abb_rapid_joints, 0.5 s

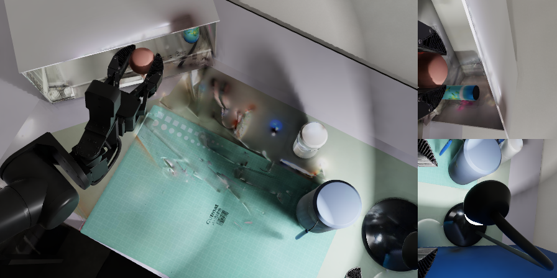R joints 37 -10 -7 -158 -15 82 -4, 260 -243 193, 54 4 -84, 11 -99 3, 105. L joints 12 29 -26 -80 27 -21 28, 440 313 101, 95 15 -27, 14 -99 -6, 43. Camera 164 22 941, 22 12 -97, 47 -88 0
T_ROB_R: MoveAbsJ [37.1,-10.1,-6.7,-157.8,-15.4,82.1,-3.5], vmax, fine, tool0;
T_ROB_R: g_MoveTo 105.2;
T_ROB_L: MoveAbsJ [11.6,29.1,-26.1,-80.0,26.6,-21.1,27.6], vmax, fine, tool0;
T_ROB_L: g_MoveTo 43.3;

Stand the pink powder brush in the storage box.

T_ROB_L: MoveAbsJ [2.5,26.3,-25.9,-72.1,28.0,-18.7,23.7], vmax, fine, tool0;
T_ROB_L: g_MoveTo 0.0;
